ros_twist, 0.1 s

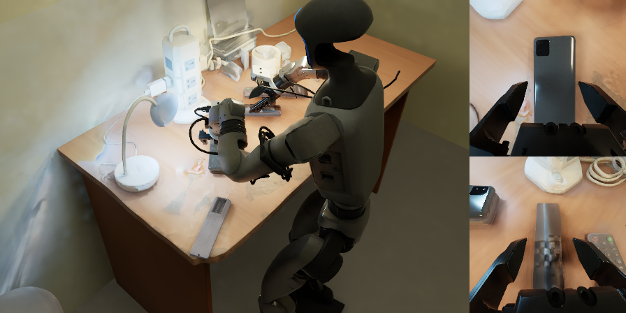R 328 -226 36, 64 37 -68, 50 -87 -1, 72. L 303 -7 51, 23 -41 -88, -87 -49 0, 81. Camera -218 807 898, 37 -63 -68, -86 -51 0

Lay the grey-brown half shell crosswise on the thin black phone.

right_twist: {linear: {x: 0.000, y: 0.004, z: -0.044}, angular: {x: 0.00, y: 0.00, z: 0.00}}
right_gripper: {position: 0.071}
left_twist: {linear: {x: -0.110, y: 0.211, z: 0.039}, angular: {x: 0.24, y: 0.16, z: -0.25}}
left_gripper: {position: 0.082}
